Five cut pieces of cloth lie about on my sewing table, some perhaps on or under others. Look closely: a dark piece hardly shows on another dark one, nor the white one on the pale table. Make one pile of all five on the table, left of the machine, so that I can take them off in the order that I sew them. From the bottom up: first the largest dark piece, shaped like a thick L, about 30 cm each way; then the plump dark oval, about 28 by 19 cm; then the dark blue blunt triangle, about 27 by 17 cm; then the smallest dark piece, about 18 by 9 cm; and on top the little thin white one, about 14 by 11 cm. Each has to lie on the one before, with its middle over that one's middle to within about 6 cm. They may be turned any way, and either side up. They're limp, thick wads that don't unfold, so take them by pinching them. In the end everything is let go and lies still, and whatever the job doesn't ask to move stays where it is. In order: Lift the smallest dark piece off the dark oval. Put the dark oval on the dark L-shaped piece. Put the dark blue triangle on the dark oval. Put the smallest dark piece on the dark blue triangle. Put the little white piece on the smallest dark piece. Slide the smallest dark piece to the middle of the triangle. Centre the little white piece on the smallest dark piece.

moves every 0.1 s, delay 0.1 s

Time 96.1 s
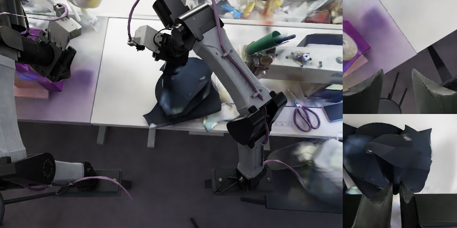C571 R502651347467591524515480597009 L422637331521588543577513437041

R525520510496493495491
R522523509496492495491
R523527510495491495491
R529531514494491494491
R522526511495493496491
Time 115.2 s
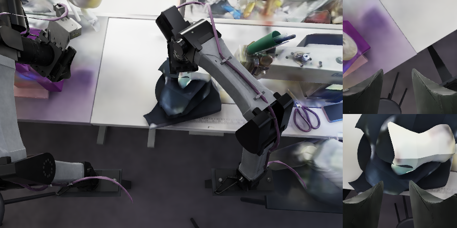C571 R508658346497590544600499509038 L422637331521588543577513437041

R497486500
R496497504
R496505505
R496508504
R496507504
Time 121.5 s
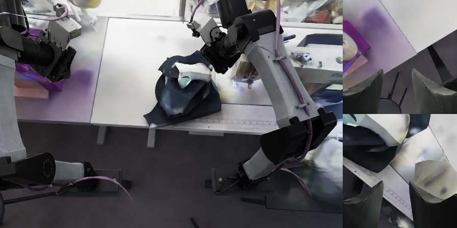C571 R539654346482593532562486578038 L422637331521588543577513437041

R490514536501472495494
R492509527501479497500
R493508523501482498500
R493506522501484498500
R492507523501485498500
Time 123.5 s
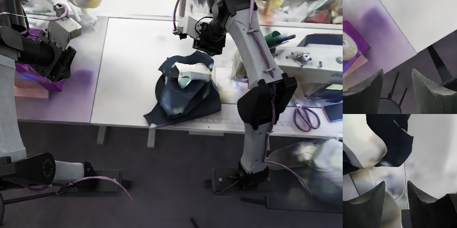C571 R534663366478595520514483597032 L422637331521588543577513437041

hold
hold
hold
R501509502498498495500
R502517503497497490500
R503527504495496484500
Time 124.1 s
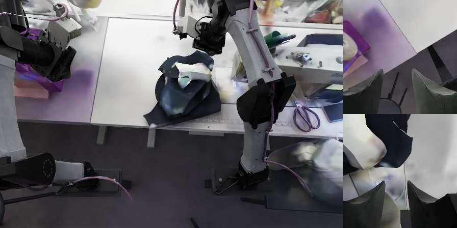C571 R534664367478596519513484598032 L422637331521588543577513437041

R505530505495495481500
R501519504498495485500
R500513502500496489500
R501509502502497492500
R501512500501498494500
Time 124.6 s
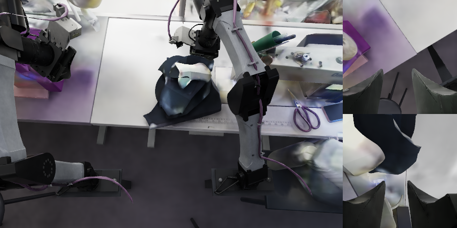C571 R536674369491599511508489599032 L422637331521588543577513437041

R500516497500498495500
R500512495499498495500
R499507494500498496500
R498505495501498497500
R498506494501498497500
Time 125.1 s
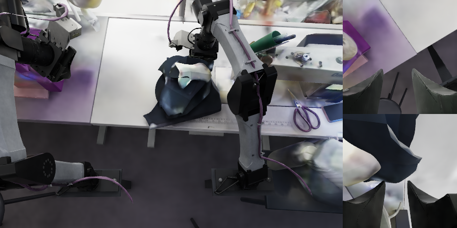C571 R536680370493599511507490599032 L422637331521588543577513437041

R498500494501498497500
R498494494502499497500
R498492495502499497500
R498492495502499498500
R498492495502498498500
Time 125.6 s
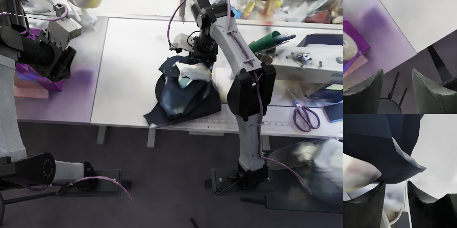C571 R536683370495599510507491599032 L422637331521588543577513437041

R498492495502498498500
R498491496502499498500
R498491498503499499468
R500493499502500500468
R501496500501500500487
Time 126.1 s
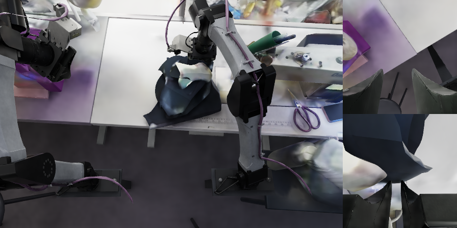C571 R535682368496599511505490599011 L422637331521588543577513437041

R501499500500501500491
R501501500500501500491
R501501500500500500491
R501497500
R501493501
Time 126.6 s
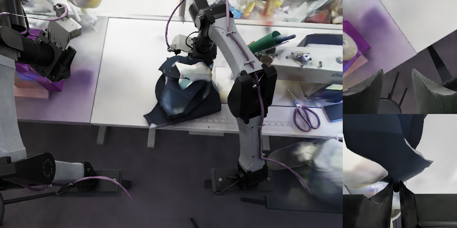C571 R535681368496599511505489599009 L422637331521588543577513437041

R501493501
R500493504
R499495504
R499495504
R499496504
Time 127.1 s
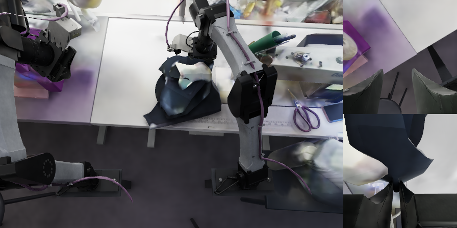C571 R535680368496599511505489599009 L422637331521588543577513437041

R499496504
R500498503
hold
R501503500
R501502500
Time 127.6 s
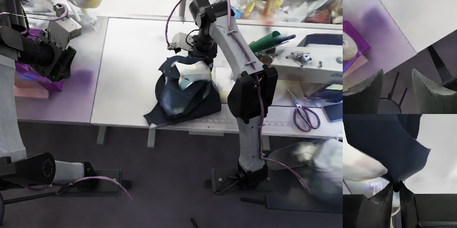C571 R535679369496599512505488599009 L422637331521588543577513437041

R501502500
R500502500
R500502501
R500502500
R500502501
R500503500
R500503500
R500503500
R500503499
R497503498
R494503496
R492503493
R489503491
R490504491
R491503491
R491502491
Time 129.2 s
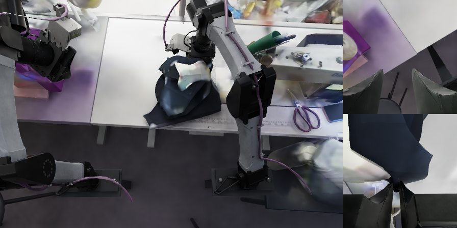C571 R533679368496599512504488599009 L422637331521588543577513437041

R491501491
R489501490
R489499490
R490498491
R492497492
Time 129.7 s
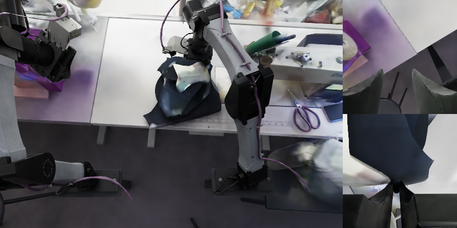C571 R531680366497599511504489599009 L422637331521588543577513437041

R495496493
R496496494
R496496494
R496496495
R496494495
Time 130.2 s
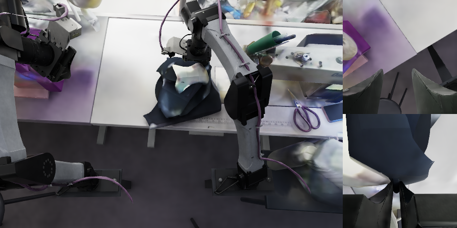C571 R530681365497599511504489599009 L422637331521588543577513437041

R497493497
R498494498
R499497499
hold
hold
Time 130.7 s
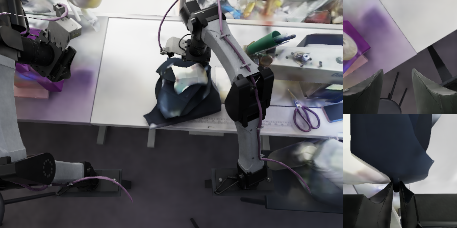C571 R530679364497599512505488599009 L422637331521588543577513437041

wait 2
R498496500
R498492499
R495489499
R492487500
R490491500
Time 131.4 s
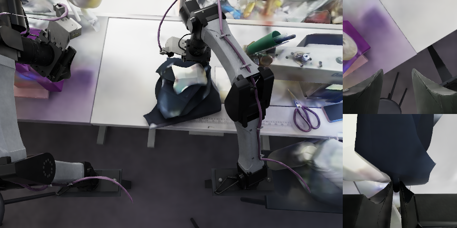C571 R529677364497599511504489599009 L422637331521588543577513437041

R490496499
R494498500
R494498500
R493498500
R494498500
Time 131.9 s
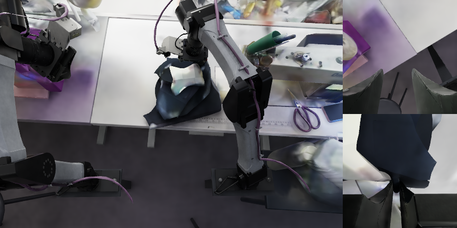C571 R526676362496599512504488599009 L422637331521588543577513437041

R496498501
R498498503
R499498503
R499499503
R500502502
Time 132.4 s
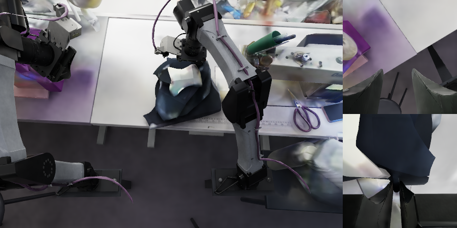C571 R525675362496599512505488599009 L422637331521588543577513437041

R500504501
R500504501
R500505501
R500505501
R501505501
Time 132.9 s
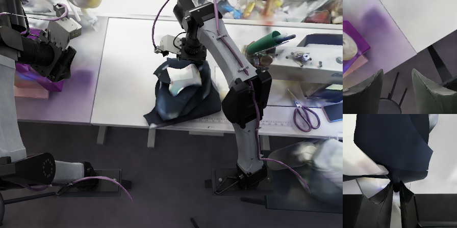C571 R525674362496599513505487599009 L422637331521588543577513437041

R501504500
R501502500
hold
hold
R502501496500502499491
R503501493500504499491
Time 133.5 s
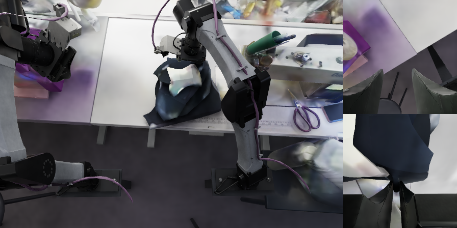C571 R525675362496599512505488599009 L422637331521588543577513437041

R505503489499506499491
R505500489500507500491
R504497491502507501491
R503494493504507501491
R502490495504505501491
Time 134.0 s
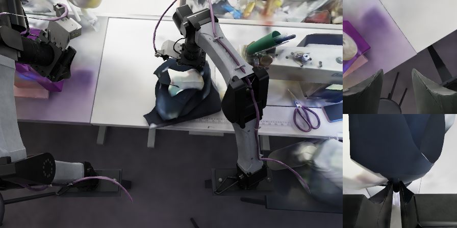C571 R526681360498600509512492599009 L422637331521588543577513437041

R502489495503503501491
R501488496503502501515
R501488496503501501515
R501488497503501501513
R501487497503500501500
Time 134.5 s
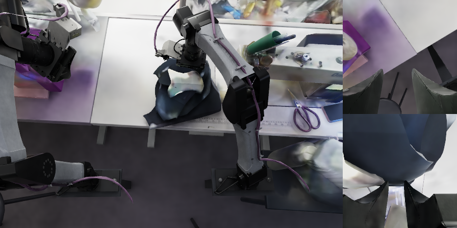C571 R526681359499600509515491598023 L422637331521588543577513437041

R501488499503500501500
R500492499
R500488500
R500482500
R499469502504500502500
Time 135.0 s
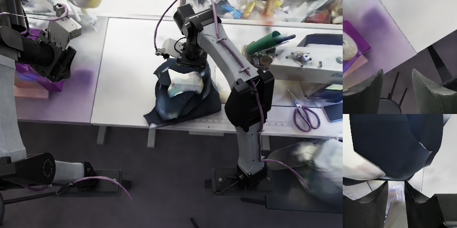C571 R526676357498599511515490598023 L422637331521588543577513437041

R497463506508500504500
R501455496510500505500
R503442487514500506500
R507448475512500505506
R510465466507500503506
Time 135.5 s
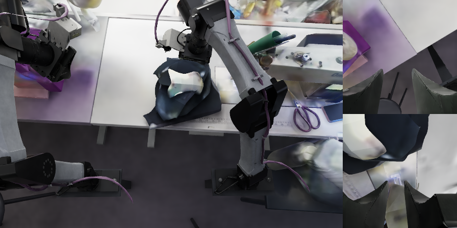C571 R527660355493597522516479597025 L422637331521588543577513437041

R512485465
R512495465
R512495465500501499500
R511491465
R512488464502501501508
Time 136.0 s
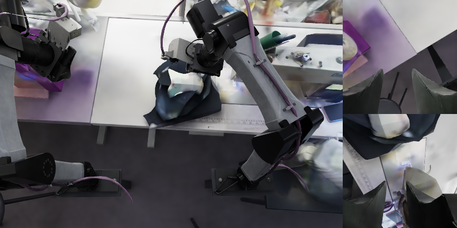C571 R531651338491596526516476596029 L422637331521588543577513437041

R512489464502501501508
R513492464
R508497477
R508498480
R507500481499502498500
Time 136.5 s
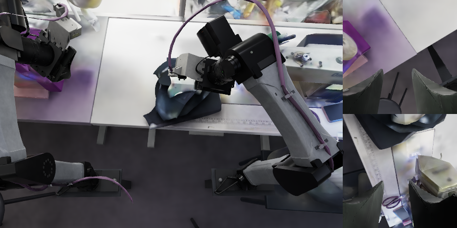C571 R534645324487594530516472595037 L422637331521588543577513437041

R508499480
R507497483
R507498486
R505501491499501499500
R504502493499501499505
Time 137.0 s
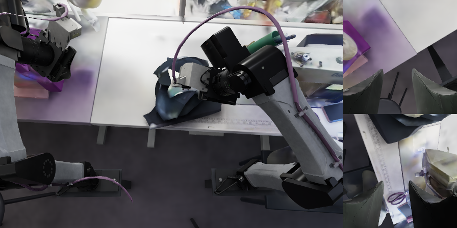C571 R537643316487594531517471594037 L422637331521588543577513437041

R503502494498501498505
R503502493
R503502493
R503501493499500498500
R503501495
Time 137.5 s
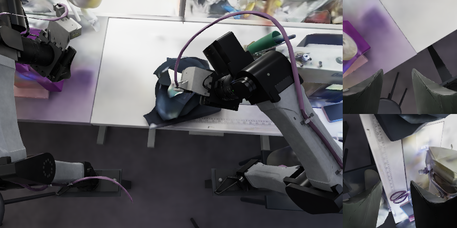C571 R538642312487594531517471594041 L422637331521588543577513437041

R503502498
R502503500
R501504501
R501504501
R501504501
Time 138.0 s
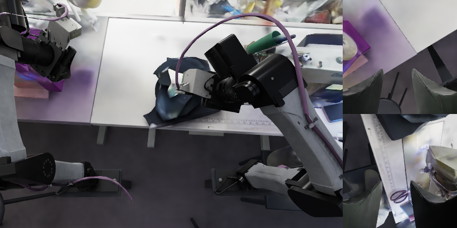C571 R538641311487594532517471594041 L422637331521588543577513437041

R500504501
R500504502
R499504502
R499503501
R500501501
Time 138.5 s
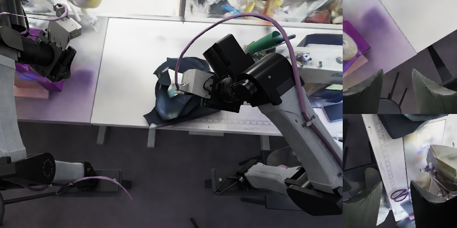C571 R538642311488595531517472594041 L422637331521588543577513437041

hold
hold
R501498502501504507500
R503497505501508513500
R504495506501511518500
R503492503501511522500
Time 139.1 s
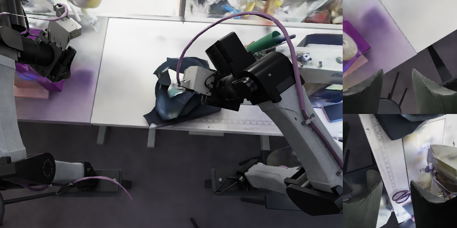C571 R539643313486594532523472593041 L422637331521588543577513437041

R500491501501511524500
R499491501501510524500
R498491501501510524500
R498491501501510524500
R497491501501510525495
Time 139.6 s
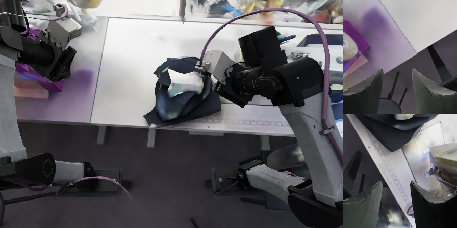C571 R542641316470587539545477586041 L422637331521588543577513437041

R497490501501510525495
R496490501501509525495
R496489501501509524500
R495490499501505519500
R495490499501505519500
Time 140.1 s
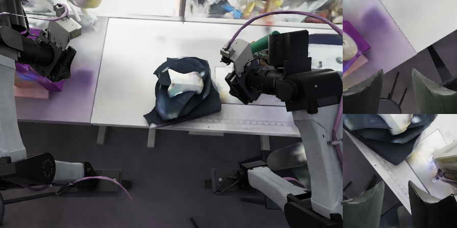C571 R544639319456576548563489576035 L422637331521588543577513437041

R496490501502507520500
R496490500501505517500
R495491496501502512500
R494492497501500508500
R496492497502499505500
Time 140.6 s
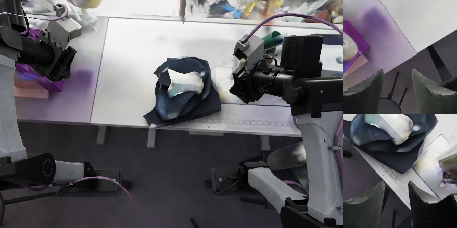C571 R544639320448568552570500571035 L422637331521588543577513437041

R497492498502499504500
R498492499503499504500
R498493499503499503500
R499495499
hold
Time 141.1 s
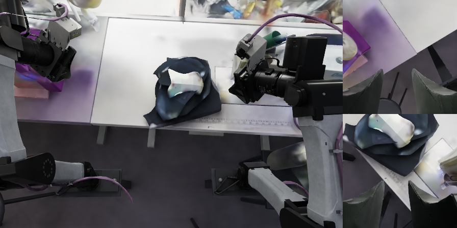C571 R543637319445565553570501571035 L422637331521588543577513437041

hold
hold
hold
L510503500501499499500
L521505501501497498500
L533509499502495497500
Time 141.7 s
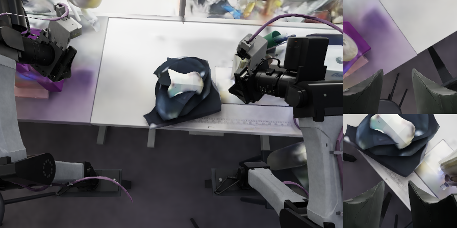C571 R543637319445564553570501572035 L424637332521587544577513437041

L538509497502492497500
L536508495501491497500
L535509496501489496500
L535511497501488496500
L535512496501488496500
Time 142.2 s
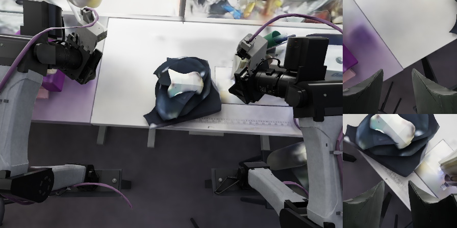C571 R543637319445564553570501572035 L441641332524584548579512440041

L534511497501487497496
L534511497502487497500
L533511498502487497500
L533511498502487497500
L533510500503486497500
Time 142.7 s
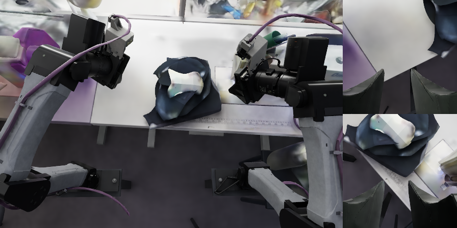C571 R543637319445564553570501572035 L459646331525582552584509446038

L532512501503487497500
L532515501502487497500
L533519502501487498500
L533519503501487498500
L533520504501487498494
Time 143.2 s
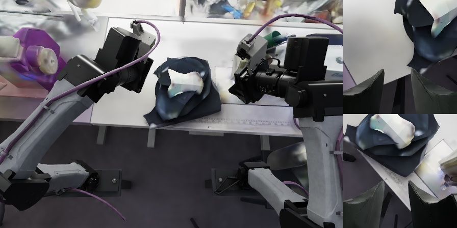C571 R543637319445564553570501572035 L476649330526577558589505454038

L532521504502487498494
L531522503502487498500
L517517502501489500500
L514516503501490500500
L514514504502491500500
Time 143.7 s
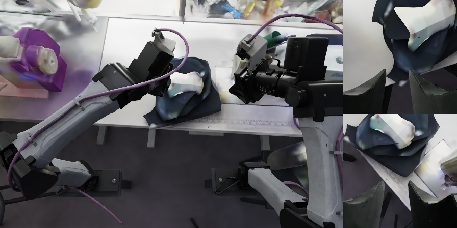C571 R543637319445564553570501572035 L490655330523575561593502463033

L517516503502492500500
L514516503502493501500
L510513503502493501500
L505511503502494501500
L504510503502495501500
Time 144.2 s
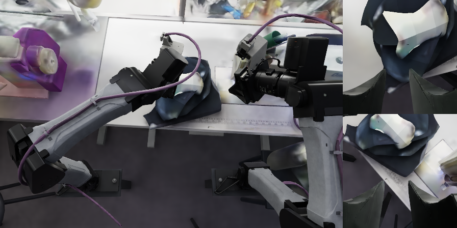C571 R543637319445565553570501572035 L497658330522574564595500468033

L504510502502496502500
L505512501501496502500
L505513501501496502500
L505512502501496502500
L502511502501496502500
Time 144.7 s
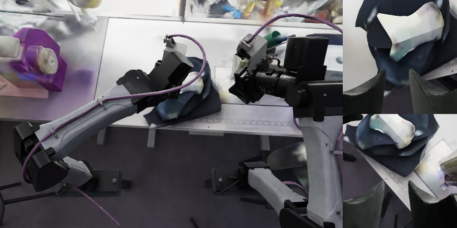C571 R543637319445565553570501572035 L500660331522573565595499470033

L500509502501497503500
L498507502501497503500
L498506501501498503500
L498506501501498503500
L498506501501498502500
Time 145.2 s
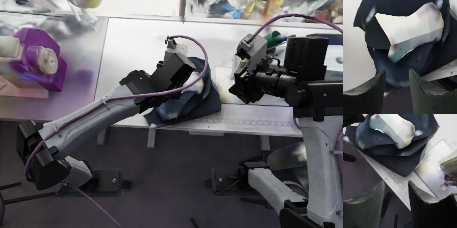C571 R543637319445565553570501572035 L501661331521572566596499471033

L498506501
L498504501
L499502500
hold
hold
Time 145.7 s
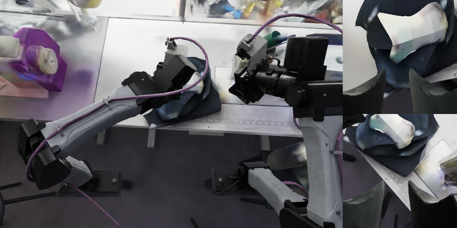C571 R543637319445565553570501572035 L500662331518572567596501473033

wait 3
L501509502502500500500
L501518505505499499500
L499526505507499500500
L497527505508499500500
L496520506507499501500
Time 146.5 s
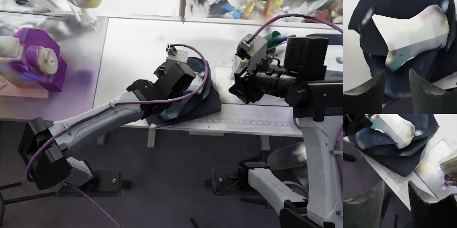C571 R543637319445565553570501572035 L502670333520567571597499474033

L496514507505500501500
L498509510503500501500
L498510510
L498512511500501503500
L497512512500501503500
